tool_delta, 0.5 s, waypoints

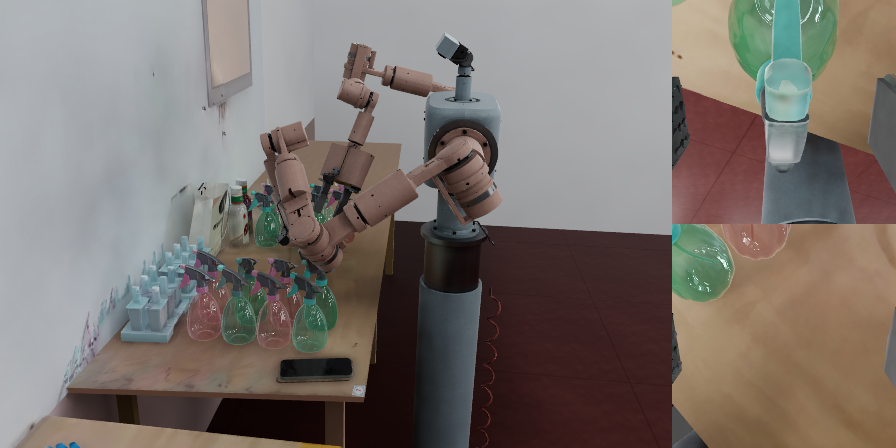R -22 591 1724, -37 87 -33, -66 0 75, 72. L -68 666 1554, 29 95 10, -32 0 95, 62. Camera 861, 0 34 94, 100 0 0

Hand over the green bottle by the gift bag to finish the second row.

R500500500500500500499 L490501468500500500501
